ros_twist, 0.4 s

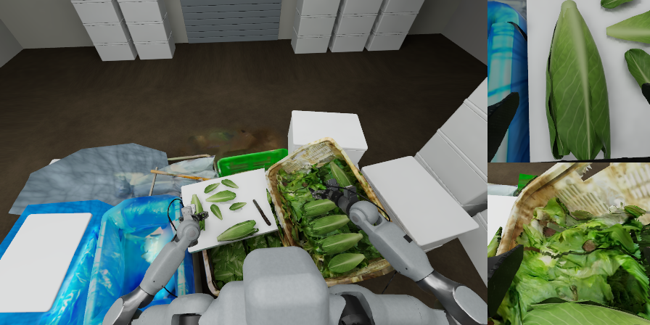R 541 -316 670, 79 23 -57, 29 -96 1, 100. L 499 326 503, 61 11 -79, 18 -98 0, 100. Camera -46 71 1622, 62 -2 -78, -5 -100 -1

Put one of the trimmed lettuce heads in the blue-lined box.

right_twist: {linear: {x: 0.000, y: 0.000, z: 0.000}, angular: {x: 0.00, y: 0.00, z: 0.00}}
right_gripper: {position: 0.100}
left_twist: {linear: {x: 0.036, y: 0.007, z: -0.092}, angular: {x: -0.01, y: 0.00, z: 0.00}}
left_gripper: {position: 0.100}
